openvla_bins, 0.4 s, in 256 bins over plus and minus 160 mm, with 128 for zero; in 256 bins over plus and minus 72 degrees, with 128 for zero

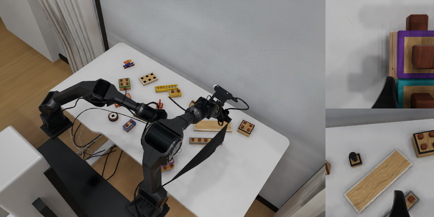R 236 10 1152, 41 6 91, 73 58 -37, 47. L 6 218 1252, 8 79 61, -94 27 -22, 63. Camera 1182, 0 -61 -79

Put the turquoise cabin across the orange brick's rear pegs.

128 128 128 128 128 128 119 127 130 131 128 128 128 56
